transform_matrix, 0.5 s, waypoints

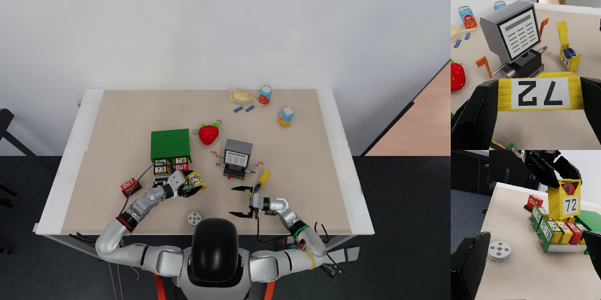R 230 -45 176, 6 100 -4, 97 -5 25, 79. L 294 95 202, 56 -78 -29, -82 -56 -8, 62. Camera -108 -15 1107, 51 1 -86, 5 -100 2
right matrix: -0.245 0.968 0.061 0.230 0.052 -0.050 0.997 -0.045 0.968 0.247 -0.038 0.176; gripper: 0.079
left matrix: 0.099 -0.822 0.561 0.294 -0.282 -0.564 -0.776 0.095 0.954 -0.081 -0.288 0.202; gripper: 0.062

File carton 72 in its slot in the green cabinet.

right matrix: -0.245 0.968 0.061 0.230 0.051 -0.050 0.997 -0.045 0.968 0.247 -0.037 0.176
left matrix: 0.367 -0.555 0.747 0.329 -0.227 -0.832 -0.507 0.133 0.902 0.017 -0.431 0.193; gripper: 0.059
